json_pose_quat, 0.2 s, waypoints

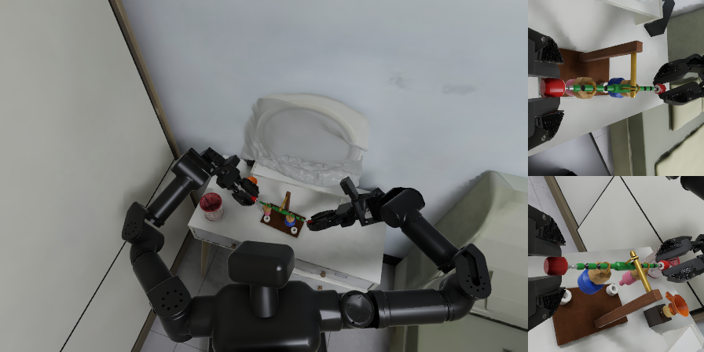R 340 -181 139, 7 83 -56, 77 -40 -49, 21. L 454 36 140, -35 -68 -64, -89 46 1, 22. Camera -157 -5 1175, 57 0 -82, -3 -100 -2
{"right": {"position": [0.340, -0.181, 0.139], "rotation": [0.410, -0.805, -0.364, -0.228], "gripper": 0.021}, "left": {"position": [0.454, 0.036, 0.140], "rotation": [0.362, 0.474, -0.773, 0.218], "gripper": 0.022}}

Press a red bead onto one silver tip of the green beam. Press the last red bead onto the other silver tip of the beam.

{"right": {"position": [0.342, -0.179, 0.139], "rotation": [0.409, -0.805, -0.364, -0.229], "gripper": 0.000}, "left": {"position": [0.453, 0.035, 0.140], "rotation": [0.359, 0.475, -0.774, 0.217], "gripper": 0.000}}
